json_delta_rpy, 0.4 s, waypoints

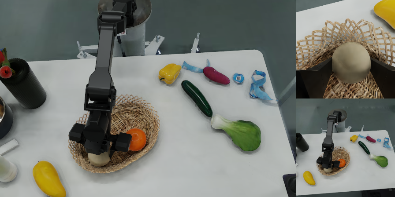R 595 -124 42, 46 -15 -88, -32 -95 0, 62. Camera 892 -9 968, -46 6 -89, 11 99 1

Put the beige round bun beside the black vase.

{"arm": {"position": {"x": -1.2, "y": 0.2, "z": 13.2}, "rotation": {"roll": -0.3, "pitch": -1.5, "yaw": 0.0}, "grip": 0.26}}
